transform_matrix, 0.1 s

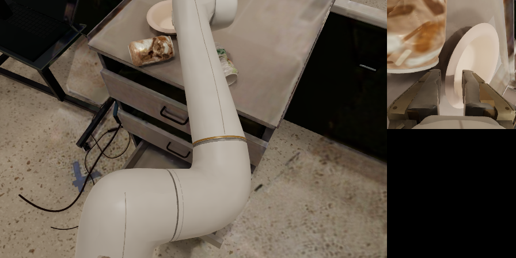R 833 98 795, 43 52 -74, 48 57 67, 27. Camera 279 -222 1330, 45 23 -86, 45 -89 0
matrix: -0.769 0.476 0.427 0.833 0.639 0.569 0.517 0.098 0.003 0.671 -0.742 0.795; gripper: 0.027

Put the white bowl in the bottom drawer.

matrix: -0.769 0.477 0.426 0.833 0.640 0.569 0.517 0.097 0.004 0.670 -0.742 0.794; gripper: 0.022
